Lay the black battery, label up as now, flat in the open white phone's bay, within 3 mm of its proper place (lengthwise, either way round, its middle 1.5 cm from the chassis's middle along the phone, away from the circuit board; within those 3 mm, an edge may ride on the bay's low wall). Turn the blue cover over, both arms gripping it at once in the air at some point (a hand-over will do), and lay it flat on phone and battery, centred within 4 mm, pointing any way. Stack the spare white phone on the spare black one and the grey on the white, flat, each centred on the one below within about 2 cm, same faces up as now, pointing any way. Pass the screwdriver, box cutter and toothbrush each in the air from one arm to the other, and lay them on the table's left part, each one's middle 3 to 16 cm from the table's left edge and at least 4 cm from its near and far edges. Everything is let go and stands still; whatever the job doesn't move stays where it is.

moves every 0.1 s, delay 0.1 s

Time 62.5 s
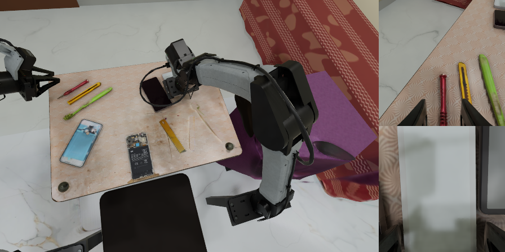C567 R505651353483593533592502540071 L409628343561551561571499430030

R501501499499500499480
R500500500500500500480
R499500500500500500485
R499500500500500500491
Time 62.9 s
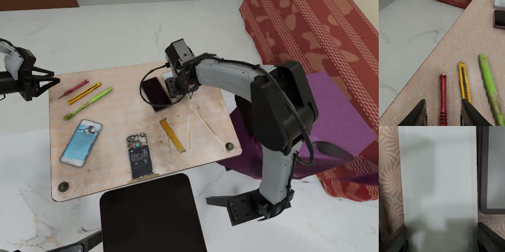C567 R505651353483593533592502540056 L409628343561551561571499430030

R499500500500500500491
R500500500500500500491
hold
R506488488491500495490
R513476476482500490490
R506455475481500490490
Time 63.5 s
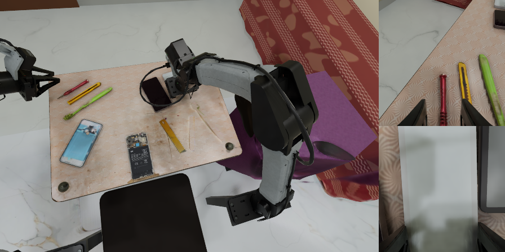C567 R506649350486595527592502540056 L409628343561551561571499430030

R497442480485500491490
R472446484497498499490
R451458481506495504490
R446485478510494506490
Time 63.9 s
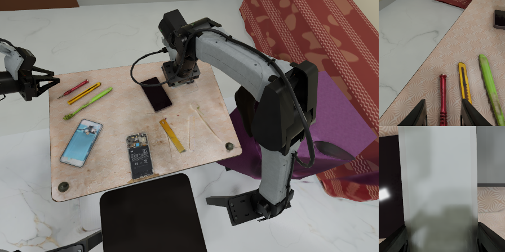C567 R500631347487597521591503542056 L409628343561551561571499430030

R446494484513494509490
R463501498514497509490
R476500510515500510490
R487494515514502508490
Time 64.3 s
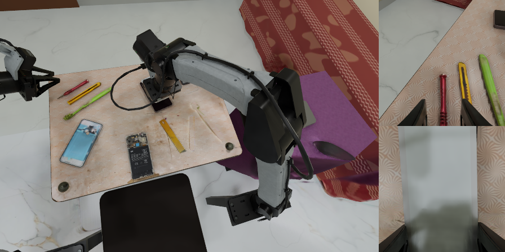C567 R488639337483596521586504550056 L409628343561551561571499430030

R493488515512502506490
R496488513508502503490
R498492509504501501490
R498491508504501501490
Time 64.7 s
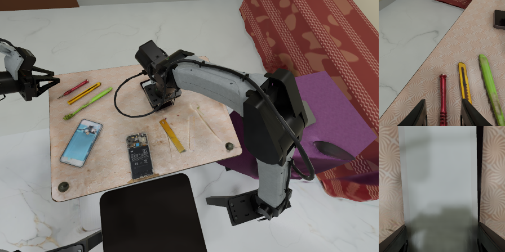C567 R489643337483596523587503550056 L409628343561551561571499430030

R498490508504501501490
R497490508504501501490
R497490508504501501490
R497490508504501501490
R497490508504501501490
R497490509504501501490
R496490508504501501490
R496490508504501501490
R496490508504501501490
R496490509504501502490
R496490509504501502490
R496490509504501502490
R496490508504501502490
R490495516509502505490
R485499523514504509490
R487504520513504508490
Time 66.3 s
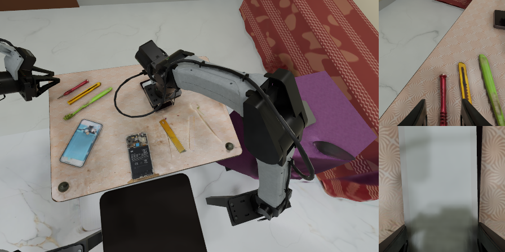C567 R488644339482595526587503549056 L409628343561551561571499430030

R492505514510503506490
R494500511507502504490
R496499508506501503490
R499500504503501501490
